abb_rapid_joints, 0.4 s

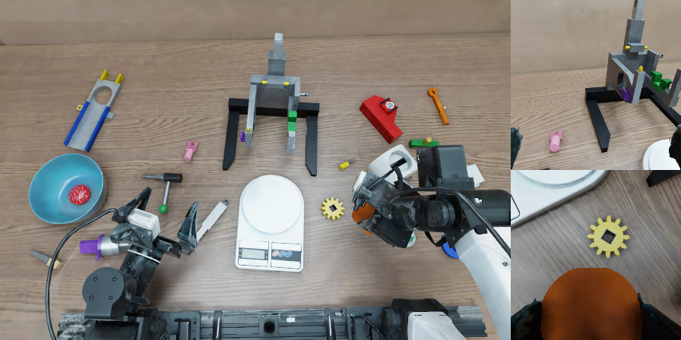R joints 1 64 47 -60 -20 -57, 207 -193 145, 19 36 -91, 86 -51 -2, 50. L joints -4 1 1 -3 17 -3, 232 187 197, 94 -35 -6, -34 -94 7, 90. Camera 65 26 792, 35 0 -94, -3 -100 -1
T_ROB_R: MoveAbsJ [1.2,63.8,46.9,-60.4,-20.4,-57.1], vmax, fine, tool0;
T_ROB_R: g_MoveTo 50.4;
T_ROB_L: MoveAbsJ [-3.5,1.4,0.9,-3.4,16.8,-3.1], vmax, fine, tool0;
T_ROB_L: g_MoveTo 90.5;

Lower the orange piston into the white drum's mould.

T_ROB_R: MoveAbsJ [-20.8,66.2,47.9,-44.9,-42.0,-49.7], vmax, fine, tool0;
T_ROB_R: g_MoveTo 9.2;
T_ROB_L: g_MoveTo 91.1;
